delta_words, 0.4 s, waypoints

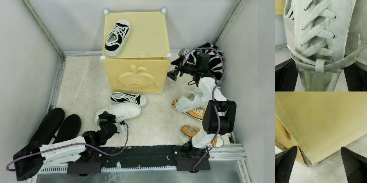R 187 770 565, -86 22 46, 48 2 88, 86. L -182 927 313, 20 53 83, 20 80 -56, 74. Camera 996, 0 88 47, 100 0 0

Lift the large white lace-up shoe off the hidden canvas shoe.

R down 1 cw 1 L right 10 up 30 near 30 tipnear 1 cw 2 tipright 2 close 41
